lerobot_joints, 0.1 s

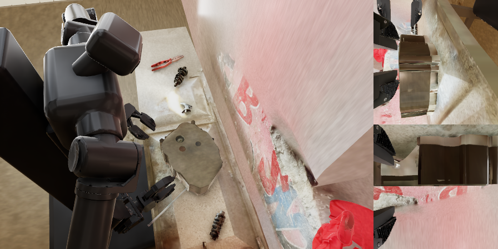R joints 32 -46 59 -107 59 42 -58, 171 -145 94, 94 33 0, 1 -3 100, 69. L joints 21 77 -66 -123 -168 24 -29, 130 103 107, 59 -70 -40, 77 64 1, 36. Camera 96 -525 1048, 18 54 -82, 95 -32 0
{"right_j1.pos": 32.3, "right_j2.pos": -45.6, "right_j3.pos": 59.4, "right_j4.pos": -107.3, "right_j5.pos": 59.2, "right_j6.pos": 42.4, "right_j7.pos": -57.7, "right_grip.pos": 83, "left_j1.pos": 20.7, "left_j2.pos": 76.7, "left_j3.pos": -66.2, "left_j4.pos": -122.8, "left_j5.pos": -168.1, "left_j6.pos": 24.3, "left_j7.pos": -29.0, "left_grip.pos": 43}

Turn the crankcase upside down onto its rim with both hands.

{"right_j1.pos": 33.2, "right_j2.pos": -46.2, "right_j3.pos": 59.5, "right_j4.pos": -108.4, "right_j5.pos": 59.7, "right_j6.pos": 43.1, "right_j7.pos": -57.8, "right_grip.pos": 84, "left_j1.pos": 20.7, "left_j2.pos": 76.7, "left_j3.pos": -66.2, "left_j4.pos": -122.9, "left_j5.pos": -168.1, "left_j6.pos": 24.3, "left_j7.pos": -29.0, "left_grip.pos": 44}
